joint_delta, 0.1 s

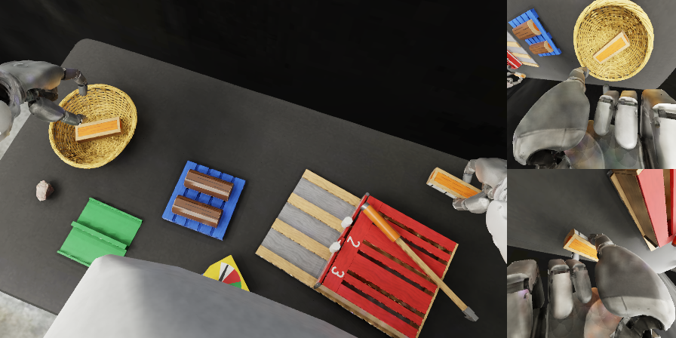R joints 94 -36 -40 53 -72 0 -5, 577 -317 52, -3 3 -100, -97 24 4, 35, tips -46 -75 195, -44 -121 195, -21 -78 98, -2 -81 93, 17 -87 81. L joints 39 -74 42 85 -91 12 -11, 462 437 139, 7 -24 -97, 86 50 -6, 49, tips -50 71 198, -48 129 196, -19 78 100, 0 81 94, 19 84 83. Camera 197 -11 842, 34 12 -93, 34 -94 0

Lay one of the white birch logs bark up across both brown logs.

R516476506543504493496483i500500500 L493488504519518494503506t499499500i499502500
